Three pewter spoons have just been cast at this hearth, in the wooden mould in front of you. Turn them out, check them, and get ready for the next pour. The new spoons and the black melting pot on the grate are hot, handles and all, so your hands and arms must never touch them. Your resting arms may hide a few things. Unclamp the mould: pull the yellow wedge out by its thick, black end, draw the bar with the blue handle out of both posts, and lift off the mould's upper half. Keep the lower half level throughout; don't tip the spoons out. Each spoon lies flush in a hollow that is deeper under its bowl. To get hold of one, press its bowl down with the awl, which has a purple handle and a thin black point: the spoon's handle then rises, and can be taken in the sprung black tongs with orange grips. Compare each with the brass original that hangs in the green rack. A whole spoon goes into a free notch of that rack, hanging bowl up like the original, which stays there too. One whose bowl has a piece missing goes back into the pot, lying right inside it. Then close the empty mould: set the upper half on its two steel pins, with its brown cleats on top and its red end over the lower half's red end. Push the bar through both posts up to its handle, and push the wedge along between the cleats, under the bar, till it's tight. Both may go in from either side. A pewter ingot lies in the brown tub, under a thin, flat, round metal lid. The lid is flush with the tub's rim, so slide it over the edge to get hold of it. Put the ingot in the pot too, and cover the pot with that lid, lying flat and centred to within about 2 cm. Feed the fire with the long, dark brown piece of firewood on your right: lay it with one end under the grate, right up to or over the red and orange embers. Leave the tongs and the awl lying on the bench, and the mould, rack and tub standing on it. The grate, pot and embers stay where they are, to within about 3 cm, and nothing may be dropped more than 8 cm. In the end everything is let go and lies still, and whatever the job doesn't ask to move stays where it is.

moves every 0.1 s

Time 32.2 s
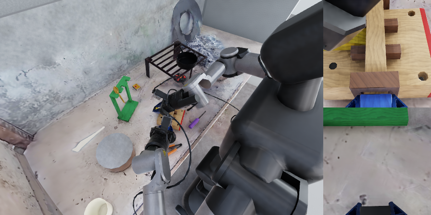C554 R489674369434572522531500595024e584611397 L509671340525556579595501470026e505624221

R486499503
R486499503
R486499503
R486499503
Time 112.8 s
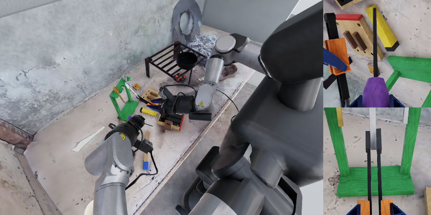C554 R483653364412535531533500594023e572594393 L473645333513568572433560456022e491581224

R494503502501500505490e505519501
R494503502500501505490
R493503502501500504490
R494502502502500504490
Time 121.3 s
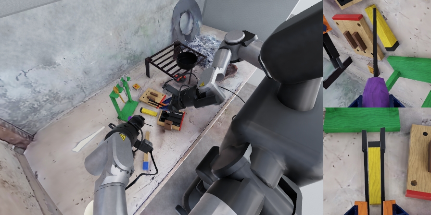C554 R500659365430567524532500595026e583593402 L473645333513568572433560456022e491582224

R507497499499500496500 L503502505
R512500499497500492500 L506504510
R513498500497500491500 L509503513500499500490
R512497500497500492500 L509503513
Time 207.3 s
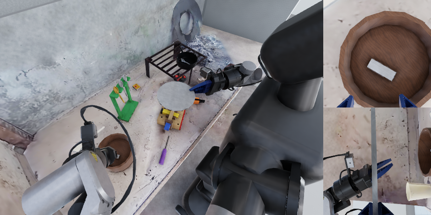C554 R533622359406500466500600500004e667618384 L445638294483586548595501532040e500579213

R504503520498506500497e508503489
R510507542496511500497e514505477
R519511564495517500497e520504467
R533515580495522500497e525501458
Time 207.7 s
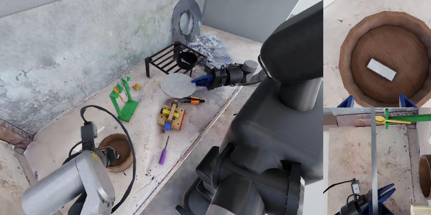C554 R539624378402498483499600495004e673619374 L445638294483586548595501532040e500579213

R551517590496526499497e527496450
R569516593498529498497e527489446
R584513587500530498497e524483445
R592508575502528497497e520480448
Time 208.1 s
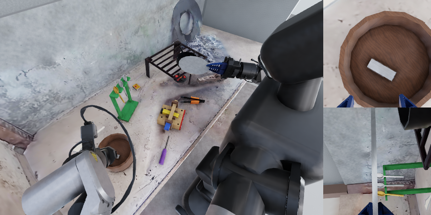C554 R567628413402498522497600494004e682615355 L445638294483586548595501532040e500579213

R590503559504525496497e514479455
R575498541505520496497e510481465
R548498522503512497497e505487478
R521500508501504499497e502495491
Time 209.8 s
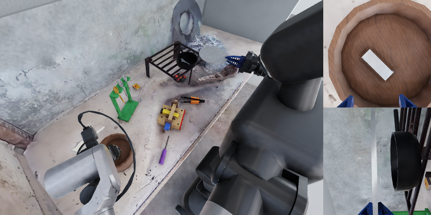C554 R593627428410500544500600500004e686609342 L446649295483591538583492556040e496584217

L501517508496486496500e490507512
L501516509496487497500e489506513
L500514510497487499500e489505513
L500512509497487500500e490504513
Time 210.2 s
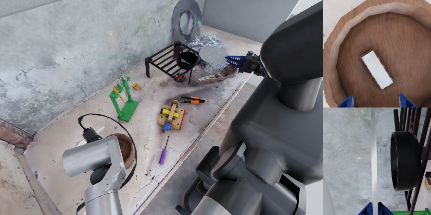C554 R593627428410500544500600500004e686609342 L446656298479593529568492573040e492586221

L499510509497488501500e490502514
L497507510497489502500e490501515
L496505509497489503500e491500514
L496502508498491504500e492499513
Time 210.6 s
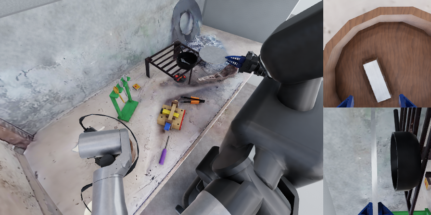C554 R593627428410500544500600500004e686609342 L444660301471594520552498586040e488587228

L496501507499493503500e494498510
L496500506499494503500e495498509
L497500504499495503500e496498507
L499499503500497502500e498498503
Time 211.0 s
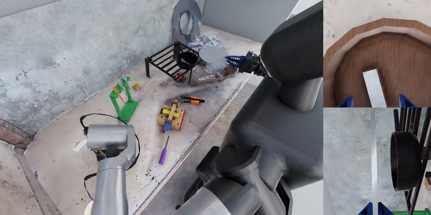C554 R593627428410500544500600500004e686609342 L443661303466593516544500590040e486586231

Le500499501
hold
hold
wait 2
L496510499500498500500
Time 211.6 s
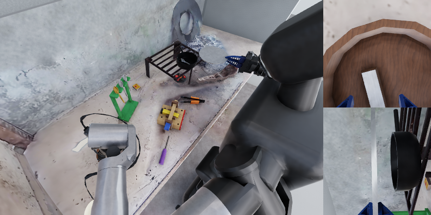C554 R593627428410500544500600500004e686609342 L443661304465592516543500590040e486587231

L493521498500496501500
L494527498500496500500
L495527499500496500500
L497520499
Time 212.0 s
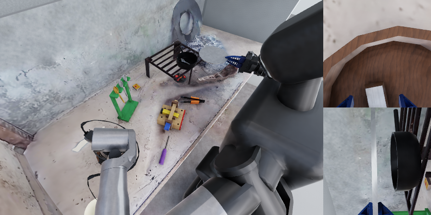C554 R593627428410500544500600500004e686609342 L440669303463592515538501592040e485592233

L500516499
L500513499
L501514499e502516499
L500513499e503518499
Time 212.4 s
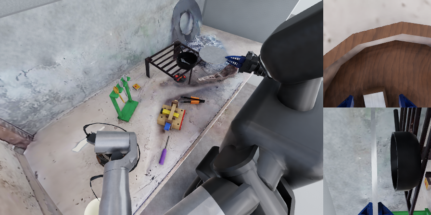C554 R593627428410500544500600500004e686609342 L440675303463592514538501593040e485596233

L501513499
L500508499
L501503500
L500501499500500500460
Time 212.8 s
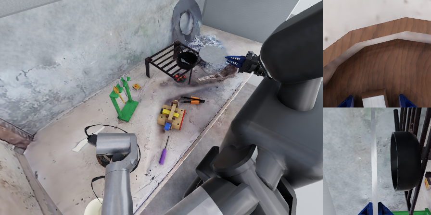C554 R593627428410500544500600500004e686609342 L440678303463592514538501593033e486599233

L501501499500500500460
L500501499500500500474
L500501500500500500478e503509499
L500489500500500500478e502504498
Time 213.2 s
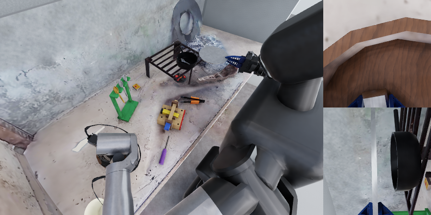C554 R593627428410500544500600500004e686609342 L440677303463592514538501593022e486600233

L501477500501499499478
L499470500
L498469500
L500470502
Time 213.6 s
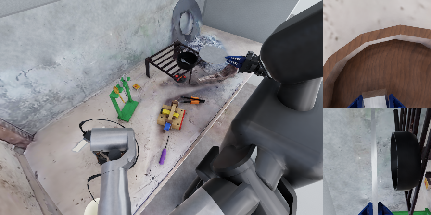C554 R593627428410500544500600500004e686609342 L440668303464592514537500593022e486596232

L501470504
L503476506502506503490
L503482507504512504490
L504490504504515505490
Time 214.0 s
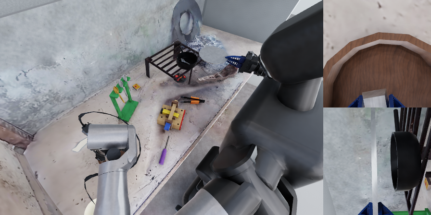C554 R593627428410500544500600500004e686609342 L441657306462590522548498588022e487589229

L503492503505515505490
L505494503505516505490
L505494503505516505490
L506495503505516505490
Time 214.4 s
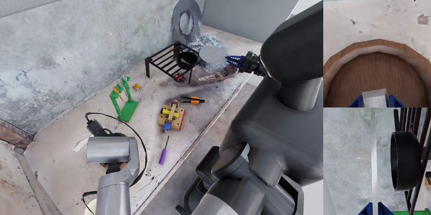C554 R593627428410500544500600500004e686609342 L443654309462584540568496573022e492578223

L506495503505516505490
L506496503504516505490
L505496503504516505490
L506496503505516505490
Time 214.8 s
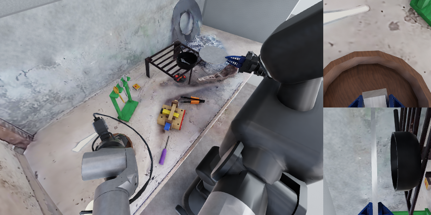C554 R593627428410500544500600500004e686609342 L446651311467578553583497556022e496566223

L505496503505516505490
L504497502504513504490
L501496503504508503490
L500495504504508503490
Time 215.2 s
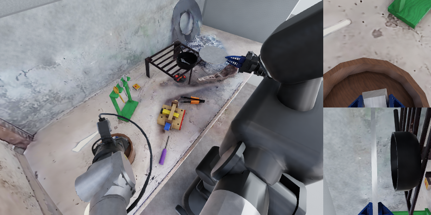C554 R593627428410500544500600500004e686609342 L448650313475572564593500536022e497562223

L501495504503507503490
L500497502502502501490
L499498501
hold
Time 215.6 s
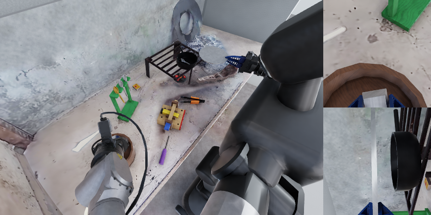C554 R593627428410500544500600500004e686609342 L449649313477571567595501532022e497563222

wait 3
L507497504504504500490
L510495505506505501490
L513495505507505500490
L512495505507505500490
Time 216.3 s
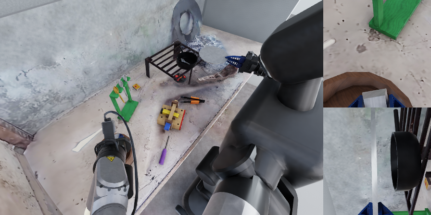C554 R593627428410500544500600500004e686609342 L452647315480566573597501525022e498563221

L515494506508506500490
L514495506507505500490
L518493508509507500490
L524491511512511501490
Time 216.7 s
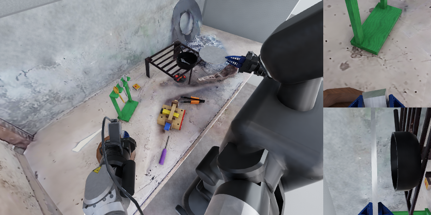C554 R593627428410500544500600500004e686609342 L460644318489554583599500513022e499565219

L527490512514511500490
L526491513514511500490
L525492514513512501490
L524494516508508500490
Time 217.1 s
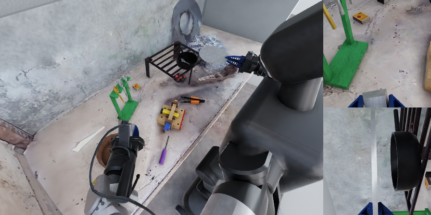C554 R593627428410500544500600500004e686609342 L471640324503538592600501497022e497568220

L523494517503504499490
L523493519501503499490
L522493521501503500490
L522493522501503500490
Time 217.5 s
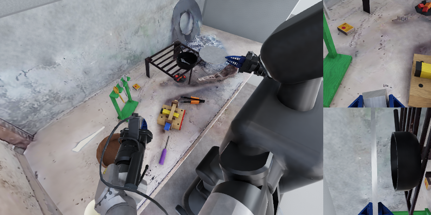C554 R593627428410500544500600500004e686609342 L480638332507537593600501493022e496569221

L522493523501503500490
L521493523502503500490
L522494522502504499490
L522494522501503499490
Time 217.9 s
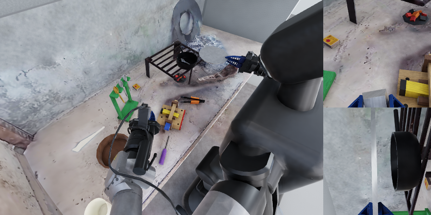C554 R593627428410500544500600500004e686609342 L488636340510535593599501489022e493572224

L521494523501503500490
L521494524501504500490
L520495524501503499490
L520494524501503499490
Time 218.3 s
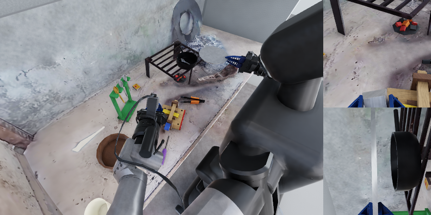C554 R593627428410500544500600500004e686609342 L496634350514534593599501484022e489577228

L520495523501503499490
L519495524
L518496524
L517495524500500499490
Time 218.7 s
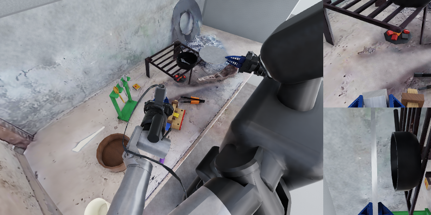C554 R593627428410500544500600500004e686609342 L503632360516535592598501483022e485589232

L516495525
L517493526
L516493527
L516494527500501500490
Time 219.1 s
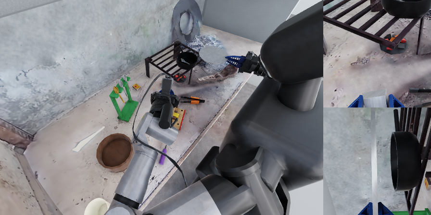C554 R593627428410500544500600500004e686609342 L509631370516535592598501483022e483601242

L515495527
L515495527
L515495527499501500490
L516495527
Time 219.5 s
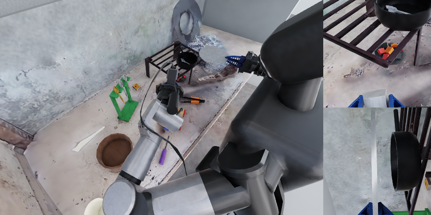C554 R593627428410500544500600500004e686609342 L515629381516537592598501482022e481606255

L516495528
L516496527
L515496527
L515496527499501500490
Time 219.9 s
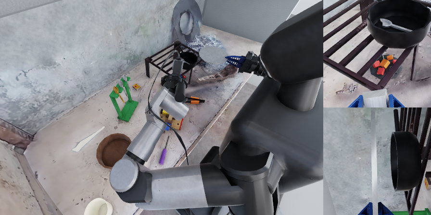C554 R593627428410500544500600500004e686609342 L520628391517537592598501482022e482609268

L515496527
L516496527
L516497526
L516496526499501501490
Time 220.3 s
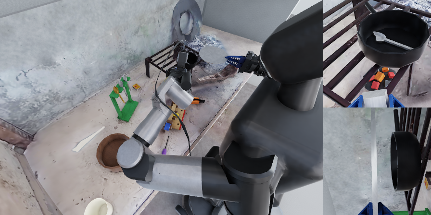C554 R593627428410500544500600500004e686609342 L526626403517538591598501481022e484609282

L515496527
L515496527
L515497526
L514497524499500500490
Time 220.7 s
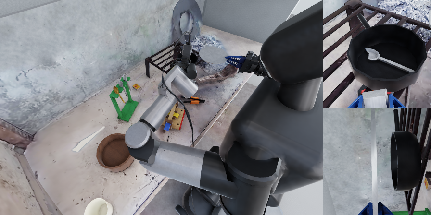C554 R593627428410500544500600500004e686609342 L532625414517539591598501481022e488607294

L512497521
L510498517
L506499509
L506499507
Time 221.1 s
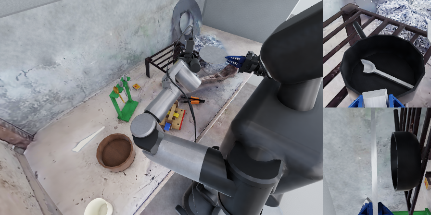C554 R593627428410500544500600500004e686609342 L535624420517539590598501481022e491605300

L506499508
L507499508
L505499507
L504499506
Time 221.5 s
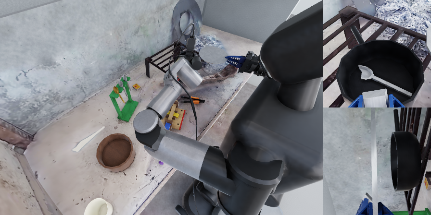C554 R593627428410500544500600500004e686609342 L537623423517539590598501481022e493604303

L504500506
L505500506499501500490
L505500506
L503499504
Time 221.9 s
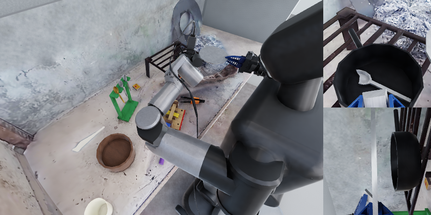C554 R593627428410500544500600500004e686609342 L538623425517540590598501481022e494603305

L502500501
L502500500
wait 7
L502500512502502499490
L504501523503505499490
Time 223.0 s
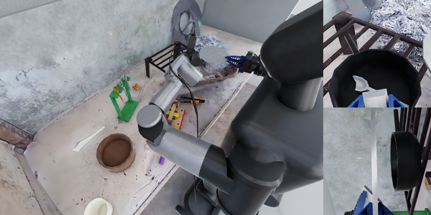C554 R593627428410500544500600500004e686609342 L539623427519539590598501479022e495603306

L503502528503505499490
L502501529504504499490
L503504528504504499490
L503507527503505499490
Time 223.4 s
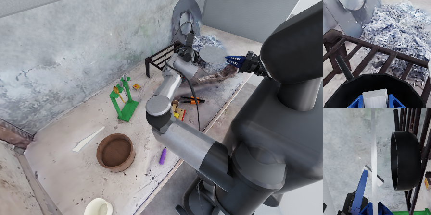C554 R593627428410500544500600500004e686609342 L541624438527533590596500471022e501600313

L502516520
L500523515
L502525508
L500521505
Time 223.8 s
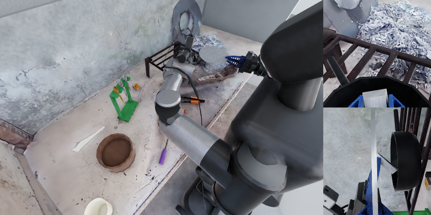C554 R593627428410500544500600500004e686609342 L543631445530532590595501468022e507600318

L498516502
L499513500
L499507499500499500514
L499503500500500500512
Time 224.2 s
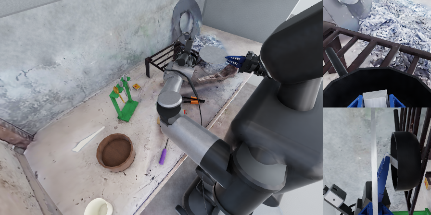C554 R593627428410500544500600500004e686609342 L542636446529532590595501469023e509602319

L499501500500500500509e499494501
L497501500
L497492491
L496482484
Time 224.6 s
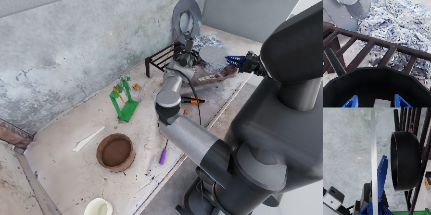C554 R593627428410500544500600500004e686609342 L542633443529532590595501469032e506601317

L493480479
L493483477499499500500
L492488474499497500500
L493490473499497500500
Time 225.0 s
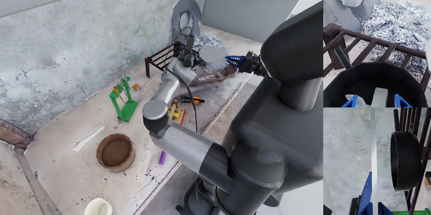C554 R593627428410500544500600500004e686609342 L540626434527533590596501471032e497602309

L493494472498497500500e482502479
L492493472499497500500
L492493472499497500500
L492494472498496500500
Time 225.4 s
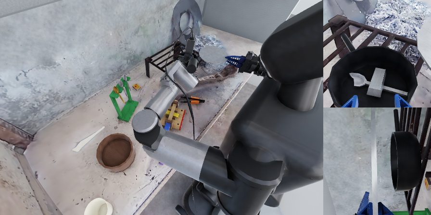C554 R593627428410500544500600500004e686609342 L538623422523535591597501475032e491603301

L493493474499497500500
L494495478499497500500
L493497483e491494487
L496498490e494494493
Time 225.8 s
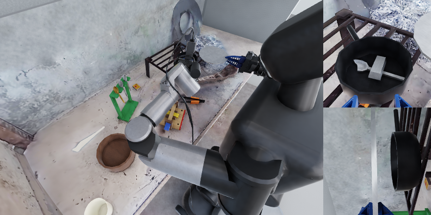C554 R593627428410500544500600500004e686609342 L536621414521536591598500478032e487602295

L496498492
L497498491499499501500
L496499491
L497499493500498500500
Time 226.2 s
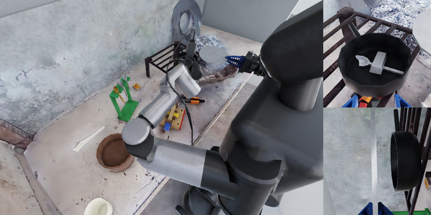C554 R593627428410500544500600500004e686609342 L536620411519536591598501479032e486601293

L496499494
L496500494
L496500494
L497500494499498500500
